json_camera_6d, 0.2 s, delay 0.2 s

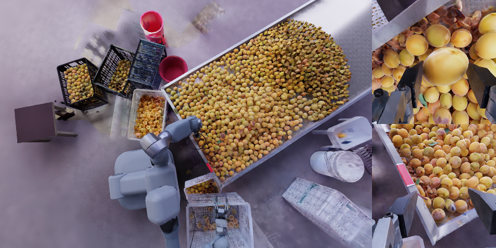R 266 531 1146, 13 -80 59, 95 -7 -31, 61. L 107 88 1289, 21 32 92, 1 -95 33, 48. Camera 1417, 1 -11 -99
{"right": {"position": [0.266, 0.531, 1.146], "rotation": [-0.293, -0.599, -0.745, 0.947, -0.073, -0.314], "gripper": 0.061}, "left": {"position": [0.107, 0.088, 1.289], "rotation": [-0.977, 0.062, 0.204, 0.008, -0.945, 0.326], "gripper": 0.048}}

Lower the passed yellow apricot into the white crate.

{"right": {"position": [0.245, 0.411, 1.187], "rotation": [-0.390, -0.436, -0.811, 0.920, -0.154, -0.360], "gripper": 0.060}, "left": {"position": [0.167, 0.160, 1.267], "rotation": [-0.936, 0.139, 0.324, 0.044, -0.865, 0.500], "gripper": 0.043}}
